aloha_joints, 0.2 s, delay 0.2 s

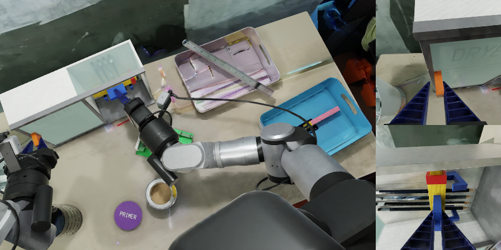R joints -42 -19 65 -75 55 53 107, 554 -5 117, 98 10 -15, -15 2 -99, 12. L joints -47 76 -60 -111 17 37 17, 527 248 161, 80 -17 -57, -21 -98 0, 25. Camera 172 -11 982, 21 -13 -97, -53 -85 0
[-0.818, 1.319, -1.050, -1.929, 0.302, 0.650, 0.293, 0.24, -0.736, -0.326, 1.129, -1.312, 0.959, 0.923, 1.874, 0.12]

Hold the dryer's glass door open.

[-0.818, 1.319, -1.050, -1.929, 0.302, 0.650, 0.293, 0.24, -0.735, -0.305, 1.138, -1.250, 0.999, 0.909, 1.925, 0.00]
